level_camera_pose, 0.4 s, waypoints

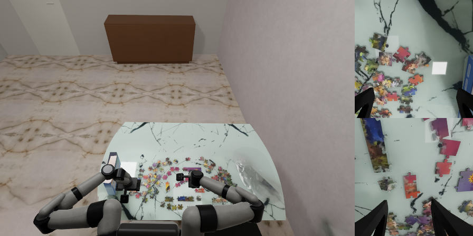R 137 1118 455, 2 100 2, 5 -2 100, 47. L -253 1094 406, -2 100 -1, -100 -2 0, 89. Camera 1245, 2 74 67, 100 -3 0
R534780364502600502505498600047 L437774352498600499400498500089

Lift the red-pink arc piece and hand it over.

R538801381500600501511499599048 L437774351498600499400498500089
